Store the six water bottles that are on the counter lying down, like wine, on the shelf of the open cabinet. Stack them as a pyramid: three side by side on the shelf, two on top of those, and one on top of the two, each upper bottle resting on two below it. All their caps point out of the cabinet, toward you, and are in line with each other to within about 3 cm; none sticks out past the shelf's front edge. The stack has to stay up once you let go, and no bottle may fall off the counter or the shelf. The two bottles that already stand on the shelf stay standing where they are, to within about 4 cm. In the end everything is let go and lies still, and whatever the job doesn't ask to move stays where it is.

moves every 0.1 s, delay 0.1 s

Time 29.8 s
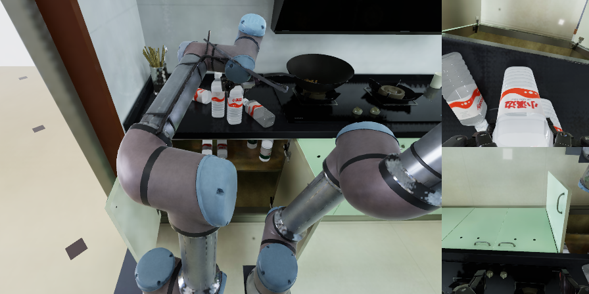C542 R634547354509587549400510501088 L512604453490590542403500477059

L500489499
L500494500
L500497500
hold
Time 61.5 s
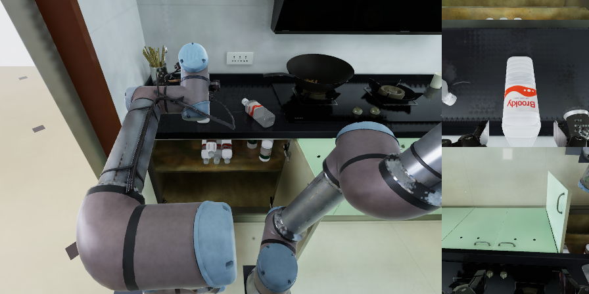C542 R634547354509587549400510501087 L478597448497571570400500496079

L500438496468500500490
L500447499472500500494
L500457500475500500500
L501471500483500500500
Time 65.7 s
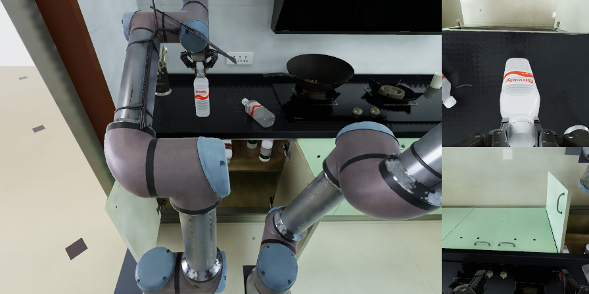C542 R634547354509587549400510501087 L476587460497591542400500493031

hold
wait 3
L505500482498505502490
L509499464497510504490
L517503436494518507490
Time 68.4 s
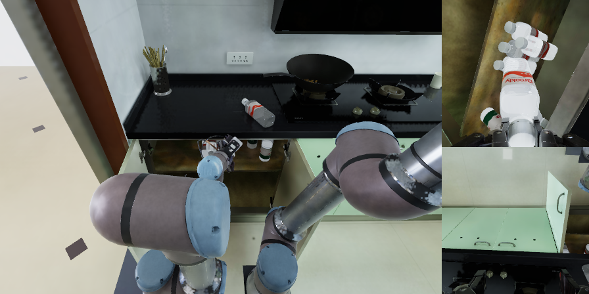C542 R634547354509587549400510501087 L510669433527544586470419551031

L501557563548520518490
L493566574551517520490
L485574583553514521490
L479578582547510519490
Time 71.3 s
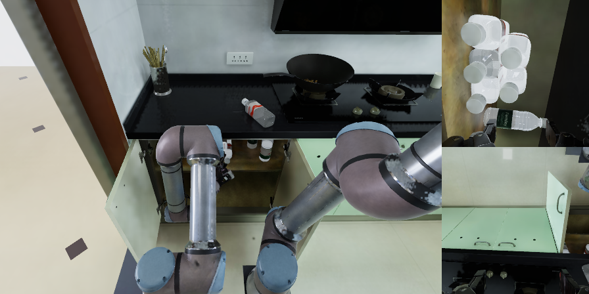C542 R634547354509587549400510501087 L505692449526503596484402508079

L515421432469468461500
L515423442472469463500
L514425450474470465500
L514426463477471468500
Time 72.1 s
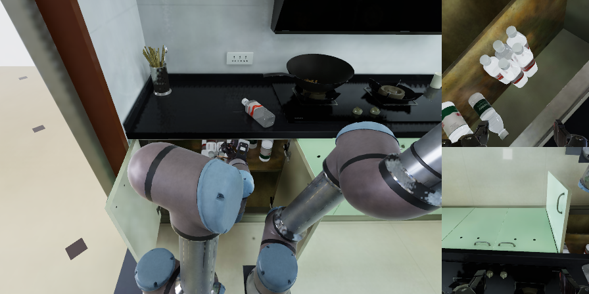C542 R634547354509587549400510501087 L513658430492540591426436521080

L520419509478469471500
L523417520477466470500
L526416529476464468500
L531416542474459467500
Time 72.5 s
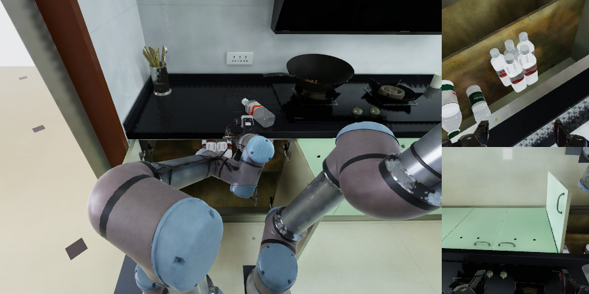C542 R634547354509587549400510501087 L518642434483557580410457511080

L536417552472455466500
L543427563470453466500
L549434571469451466500
L549446570471453469500
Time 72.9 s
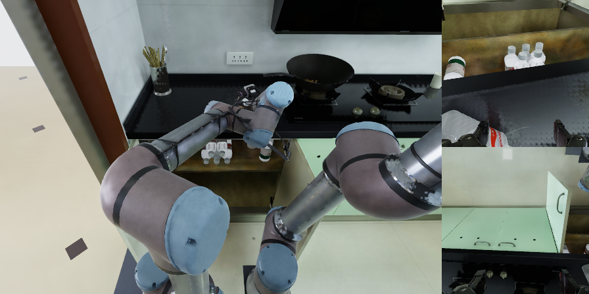C542 R634547354509587549400510501087 L527625447478576561403482487080

L548457567473456472500
L541470555478464478500
L533480543482471483500
L522489527488481489500
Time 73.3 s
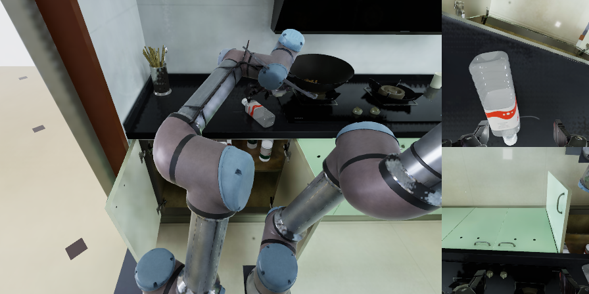C542 R634547354509587549400510501087 L538614464481592535410498456080

L513494515493488493500
L507498507496494496500
L503499503498497498500
hold
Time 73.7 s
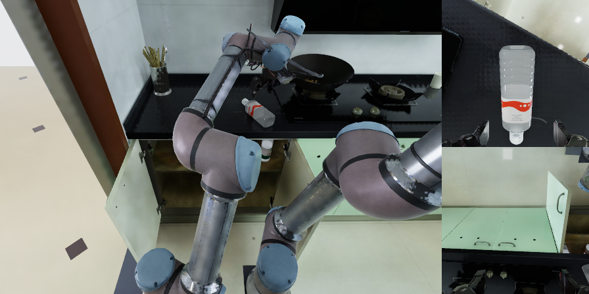C542 R634547354509587549400510501087 L540613467482594530414500449080

hold
hold
hold
hold
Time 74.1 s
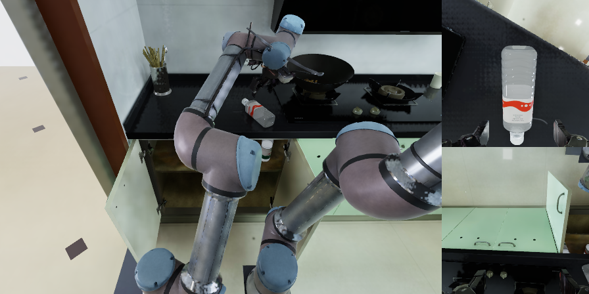C542 R634547354509587549400510501087 L541613467483594529414500449080

hold
L499517502
L499534504
L498551507
L496561509
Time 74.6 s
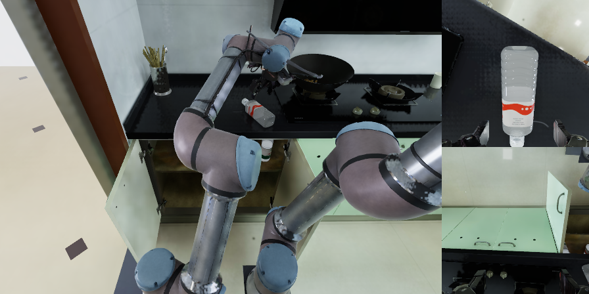C542 R634547354509587549400510501087 L540620468482594529414500449080

L496560509
L495556508
L496542506
L497530504
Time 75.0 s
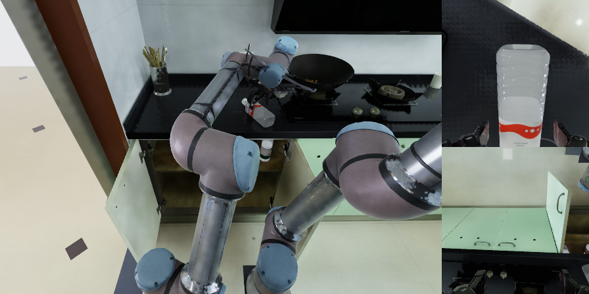C542 R634547354509587549400510501087 L539634470482594529414500449080

L498518502500500500460
L499510501500500500460
L499504501500500500460
hold
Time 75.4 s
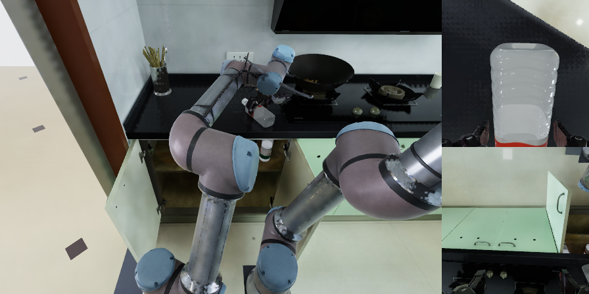C542 R634547354509587549400510501087 L539637471482594529414500449064

L500500500501500500460
L499500500501500500460
L499497500500500500460
L500494500500500500460
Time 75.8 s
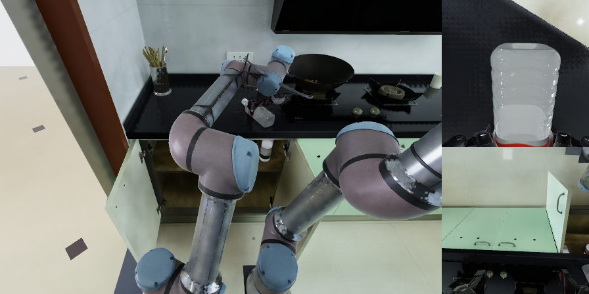C542 R634547354509587549400510501087 L539637471483594529414500449059

L500483500
L500474500
L500467501
L500464500
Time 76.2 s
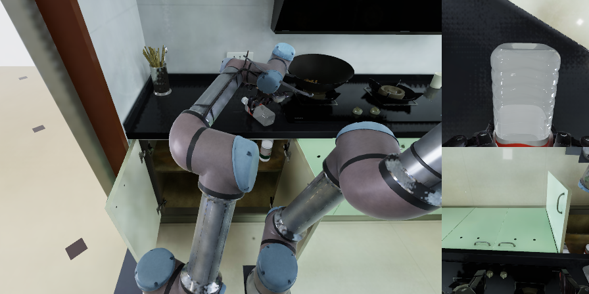C542 R634547354509587549400510501087 L539632471483594529414500449059

L500471500
L500480500
L500488500
L500493500
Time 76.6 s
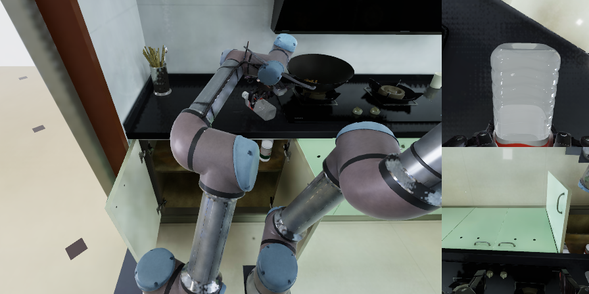C542 R634547354509587549400510501087 L539627471483594529414500449059

L501496501
L501498501
hold
hold
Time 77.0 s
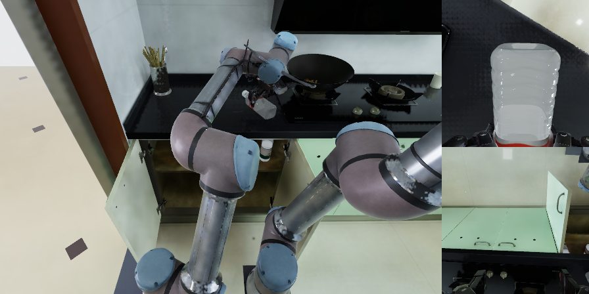C542 R634547354509587549400510501087 L539626471483594529414500449059

hold
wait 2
L497497500507503501490
L495494501514506502490
L491488501525511503490
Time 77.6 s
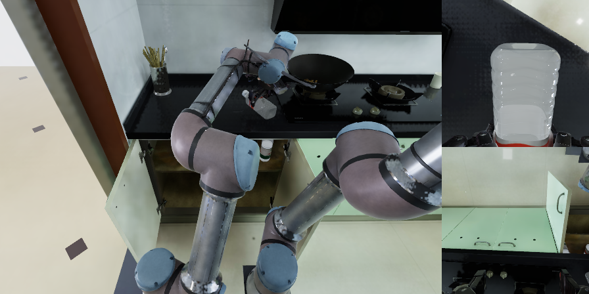C542 R634547354509587549400510501087 L539627471482593531414501450059

L488481501535514504490
L486478500541517505490
L484475498545518505490
L484473494546517506490
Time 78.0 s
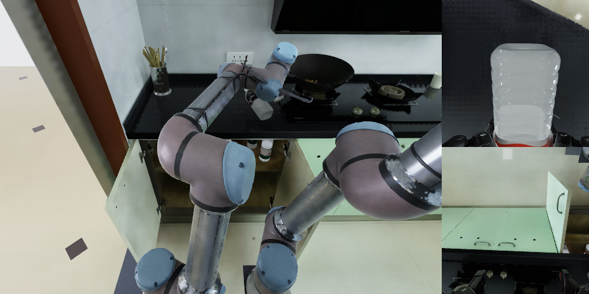C542 R634547354509587549400510501087 L536622473486577563407511465059

L484472492547517506490
L484472488547516506490
L485471486547516506490
L485472483548515506490
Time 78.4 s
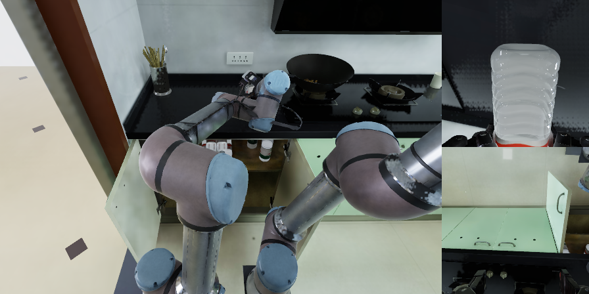C542 R634547354509587549400510501087 L533616471493547588402516484059

L485472480548515507490
L485474477549514507490
L486477475550514507490
L487485474548513507490
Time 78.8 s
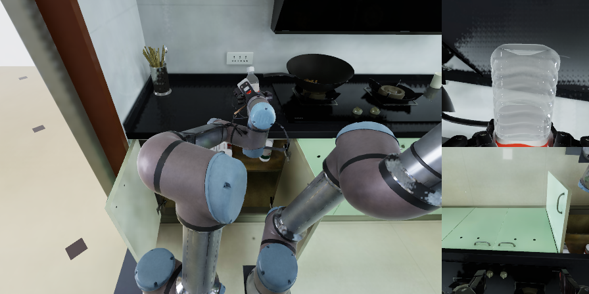C542 R634547354509587549400510501087 L531610467503509600401512502059

L488490473546512507490
L490502475539510506490
L492512477533508506490
L494523483523505504490
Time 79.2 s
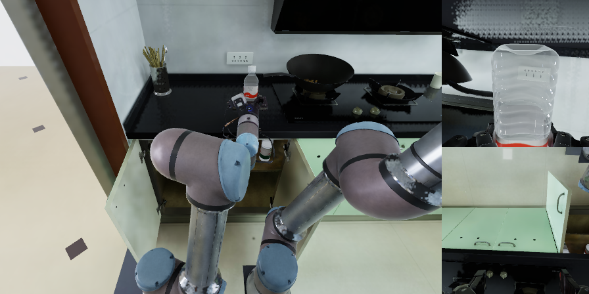C542 R634547354509587549400510501087 L528609462513475596401504514059

L496530488515503503490
L498526493509502502490
L499519496504501501490
L499511498
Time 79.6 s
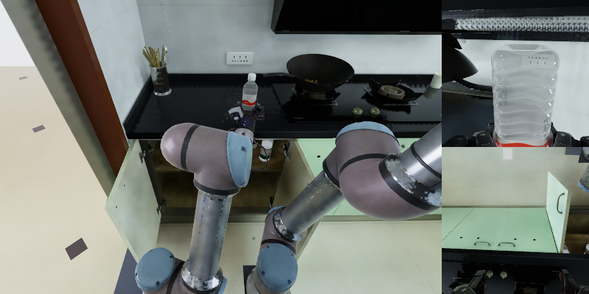C542 R634547354509587549400510501087 L528614460515467593401500516059

L499506499
L499503499
hold
hold
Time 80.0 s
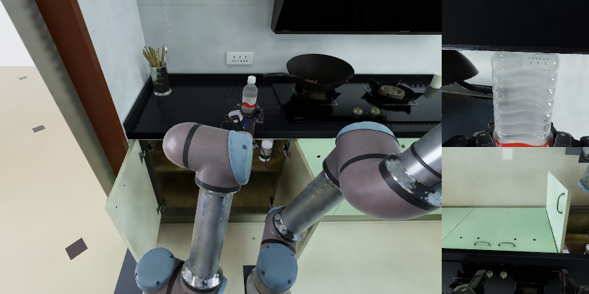C542 R634547354509587549400510501087 L528616460516466593401500517059

hold
hold
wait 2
L500501500500500500521
L500502500500500500521
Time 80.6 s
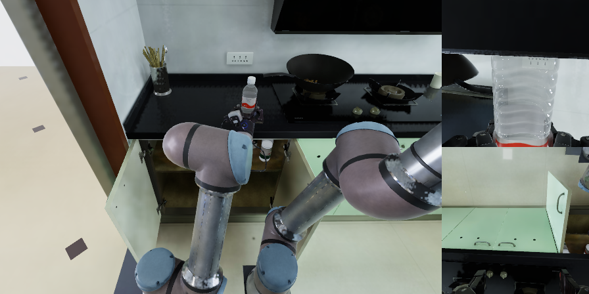C542 R634547354509587549400510501087 L528616460516466593401500517059

L500502500500500500521
L500502500500500500521
L498503489500500500515
L496505477
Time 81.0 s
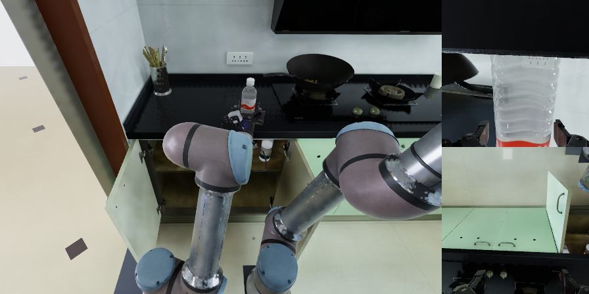C542 R634547354509587549400510501087 L528617459516466593401500517080

L493504462498500500500
L491501450497500500500
L492495454491500502500
L493490461485500503500
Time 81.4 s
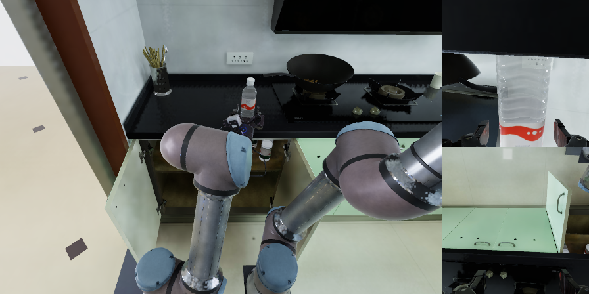C542 R634547354509587549400510501087 L526617449516469594401500517080

L495482474476500505500
L497475484469500506500
L499470492464499507500
L499468496461499508500
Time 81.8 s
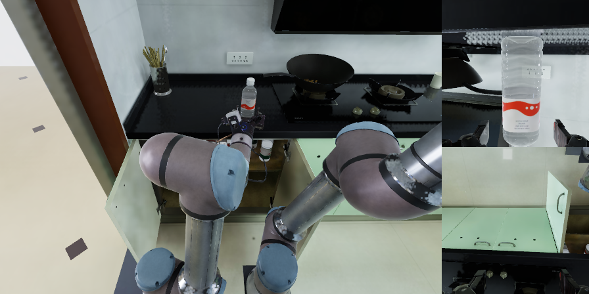C542 R634547354509587549400510501087 L525612445516493598401500517080

L500465499460499508500
L500463500459500508500
L500461501458500508478
L500458501457500508478
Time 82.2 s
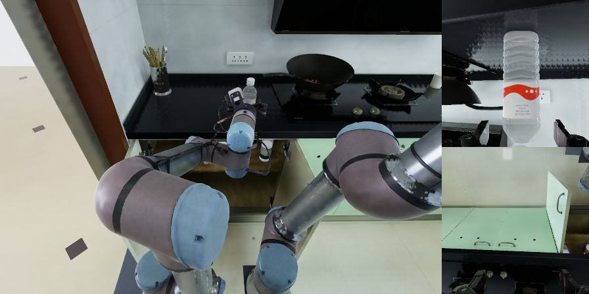C542 R634547354509587549400510501087 L526605446516521596401499516080

L499456500455500509478
L498453498453500509490
L498450496452500509494
L497447493450499509500
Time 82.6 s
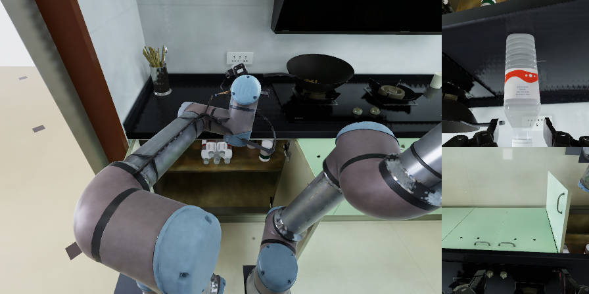C542 R634547354509587549400510501087 L526596448514552584401499517057

L497449492451499509500
L497449490453499509500
L496455489458499507500
L496461489464500506500
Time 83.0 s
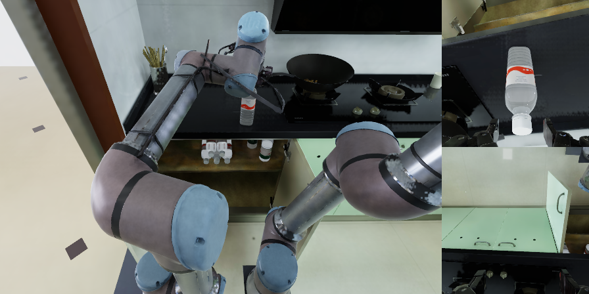C542 R634547354509587549400510501087 L526585448510579561401499516058

L497472490474500504500
L497483492484500503500
L498491494491500502500
L499496497496500501500
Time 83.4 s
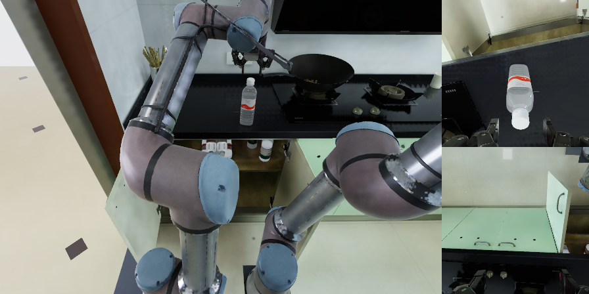C542 R634547354509587549400510501087 L525579446507590543401500516058

L500498498
hold
hold
hold
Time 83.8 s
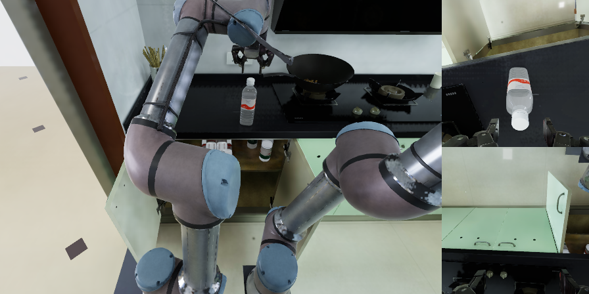C542 R634547354509587549400510501087 L525578445507591542401500516058

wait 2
L501513510
L501526519
L503539529
L504549537
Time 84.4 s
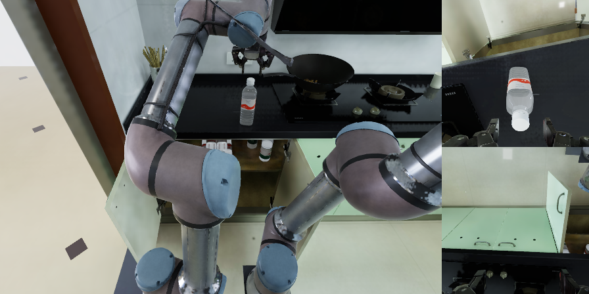C542 R634547354509587549400510501087 L526583449507591542401500516058

L505548536
L505545534
L504534526
L502525519
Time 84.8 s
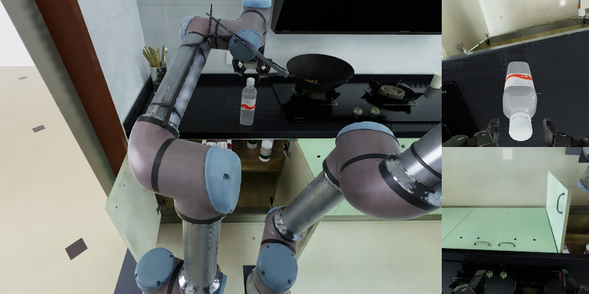C542 R634547354509587549400510501087 L527594457507591542401500516058

L501516512500501500460
L500510507500501500460
L500506504500501500460
L500504503
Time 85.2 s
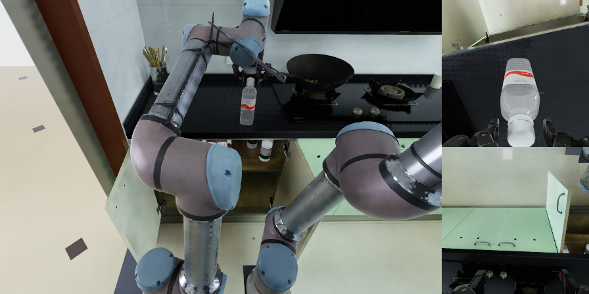C542 R634547354509587549400510501087 L527596459507591542401500517042

L500502502499500500460
L500502501499500500469
L500499501499500500469
L499496500499500500469
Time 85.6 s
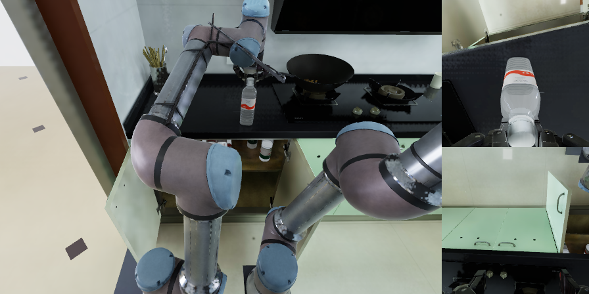C542 R634547354509587549400510501087 L527596459507591542401500517031

L499487498
L499478497
L500471496
L500467496
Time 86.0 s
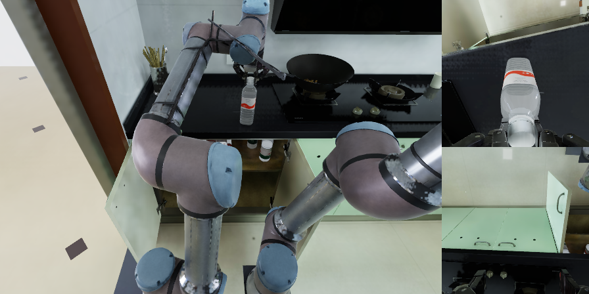C542 R634547354509587549400510501087 L527593459507591541401500517031

L500474497
L500481498
L500488498
L500493499
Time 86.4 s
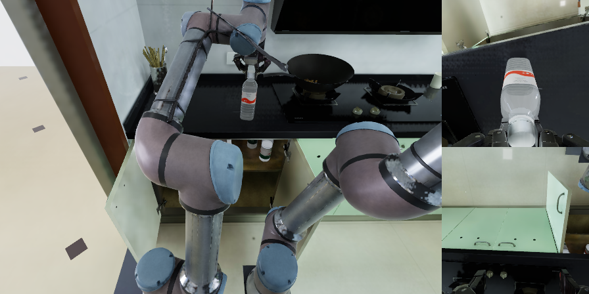C542 R634547354509587549400510501087 L527588458507591541401500517031

L500496499
L500497499
L500498500
hold
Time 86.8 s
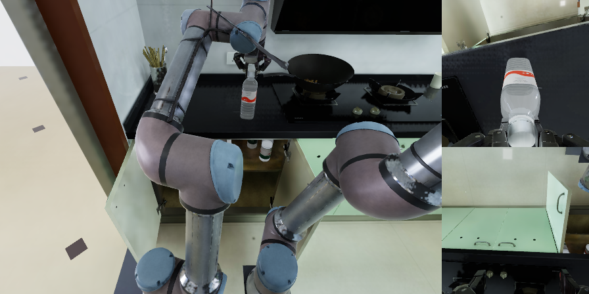C542 R634547354509587549400510501087 L527587458507591541401500517031

hold
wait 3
L494500483499502504490
L487500467498505508490
L477504442496509514490
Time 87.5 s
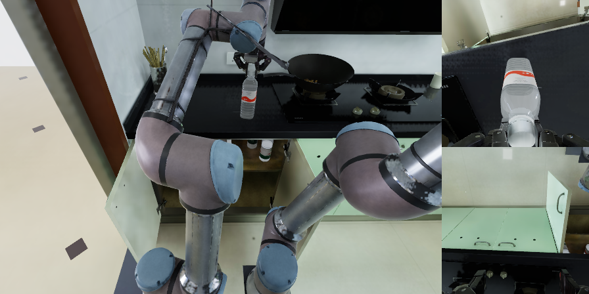C542 R634547354509587549400510501087 L527587457506591541402499518031

L469507422495512518490
L464521416496515521490
L461533415497516522490
L459552422501518522490
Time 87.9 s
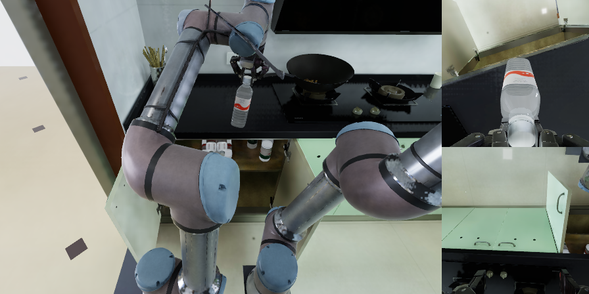C542 R634547354509587549400510501087 L519591436495593537406483530031

L458568430504520522490
L458584442509521522490
L459596452512522521490
L460605464516523521490
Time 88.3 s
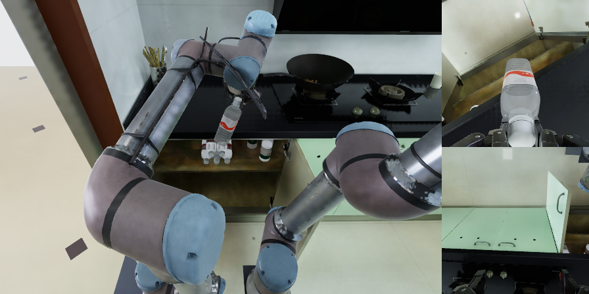C542 R634547354509587549400510501087 L510606423486590542415467542031

L462610473518523521490
L463610484521524521490
L465608492524524520490
L468598501525523520490
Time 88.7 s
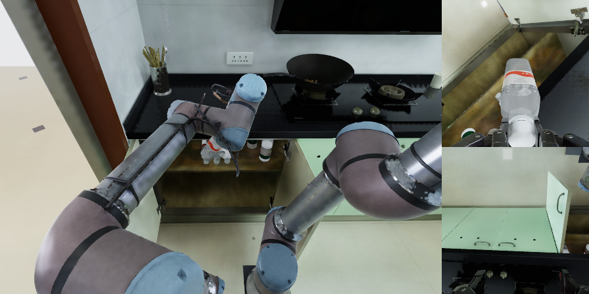C542 R634547354509587549400510501087 L501636418481577561435444551031

L470589507526522519490
L473577512526521518490
L476569516525520517490
L479560519525519517490
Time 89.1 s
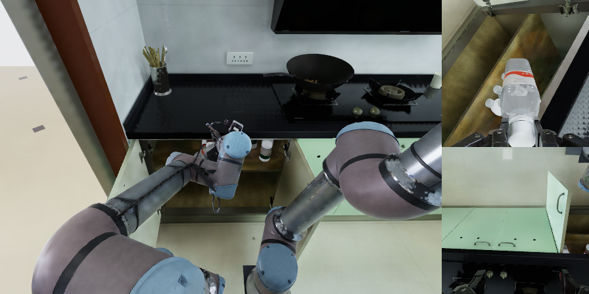C542 R634547354509587549400510501087 L495655421484560578453426548031

L481554521525519516490
L483547524526519517490
L485543527526519517490
L487538532529520517490
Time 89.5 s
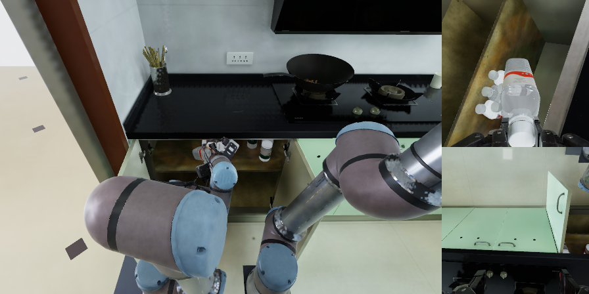C542 R634547354509587549400510501087 L491667427489543590469413538031

L489534537531522518490
L494528545534525518490
L499524553538528519490
L508524568538534517490
